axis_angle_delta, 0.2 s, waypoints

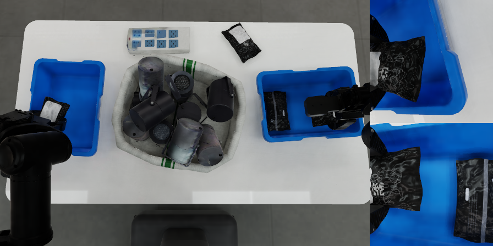R 474 -456 80, 1 -15 -99, 99 10 0, 65. L 449 413 84, 38 4 -92, 26 95 15, 60. Camera 300 8 874, 17 -1 -99, 1 -100 1

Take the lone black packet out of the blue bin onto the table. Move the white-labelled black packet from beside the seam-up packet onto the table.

right position: -4.5 -0.2 3.4; rotation: 0.13 -0.81 0.57 0.6; gripper: 2.4
left position: -2.2 -2.0 4.5; rotation: 0.10 -0.83 -0.54 8.7; gripper: 1.9
